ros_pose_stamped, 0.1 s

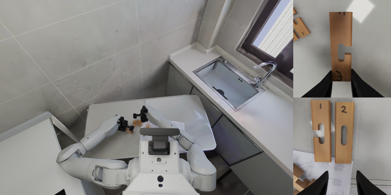R 556 119 39, -2 18 -98, 99 12 1, 41. L 432 282 109, 4 -5 -100, -94 32 -5, 27. Camera -110 38 1445, 55 3 -83, 2 -100 -2
right_pose: {position: {x: 0.5564, y: 0.1194, z: 0.0386}, orientation: {x: -0.661, y: -0.745, z: -0.062, w: 0.066}}
right_gripper: {position: 0.0410}
left_pose: {position: {x: 0.4321, y: 0.2820, z: 0.1086}, orientation: {x: -0.580, y: 0.814, z: -0.031, w: 0.001}}
left_gripper: {position: 0.0270}

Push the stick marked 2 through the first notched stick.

right_pose: {position: {x: 0.5532, y: 0.1164, z: 0.0167}, orientation: {x: -0.663, y: -0.743, z: -0.059, w: 0.068}}
right_gripper: {position: 0.0423}
left_gripper: {position: 0.0000}
